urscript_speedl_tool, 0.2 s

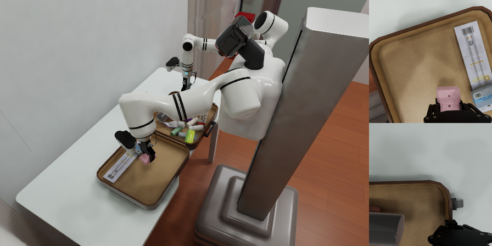R 13 843 1067, 0 100 1, 47 0 88, 6. L -157 814 599, 0 100 3, -71 -2 71, 36. Camera 894, 0 71 70, 100 0 0

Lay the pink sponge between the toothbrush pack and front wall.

speedl(in_tool([0.000, 0.000, 0.000, 0.00, 0.00, 0.00]), a=5) # right
rq_move(255) # right
speedl(in_tool([0.144, -0.006, 0.004, 0.03, 0.04, -0.32]), a=5) # left
rq_move(148) # left
